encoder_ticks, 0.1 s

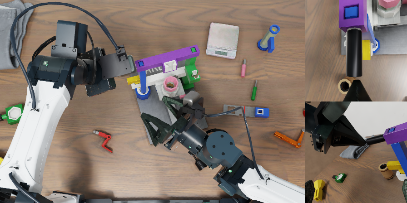R joints 49 69 18 49 0 32, 241 28 236, 65 76 -2, 64 -57 -53, 91. L joints -9 85 77 -54 22 64, 342 137 225, 36 -43 -83, -93 -28 -26, 0. Camera 22 38 925, 33 0 -95, 0 -100 0
2610,2827,2257,2605,2046,2411,91,1941,3019,2919,1431,2297,2775,0

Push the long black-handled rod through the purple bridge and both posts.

2610,2827,2257,2605,2046,2411,91,1920,3020,2919,1450,2288,2754,0
